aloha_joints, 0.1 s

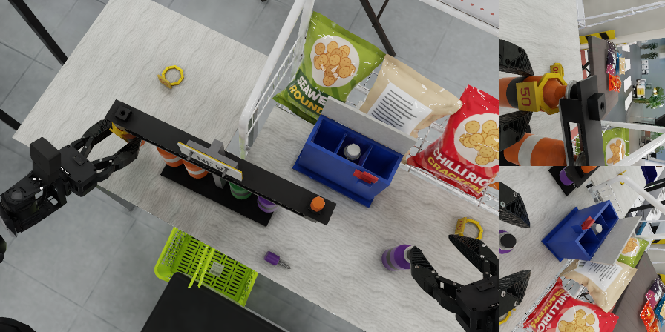R joints -82 -90 90 -135 -82 36 -2, 416 -205 209, 51 49 -71, 70 -71 1, 61. L joints 57 65 8 -111 53 -23 6, 381 385 92, 90 -21 -37, -23 -97 0, 46. Camera 208 27 975, 23 12 -96, 46 -89 0
[0.995, 1.141, 0.143, -1.932, 0.930, -0.395, 0.111, 0.49, -1.429, -1.563, 1.579, -2.348, -1.433, 0.623, -0.035, 0.65]

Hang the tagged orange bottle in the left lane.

[0.985, 1.142, 0.128, -1.945, 0.920, -0.387, 0.127, 0.38, -1.429, -1.563, 1.579, -2.348, -1.433, 0.623, -0.035, 0.66]
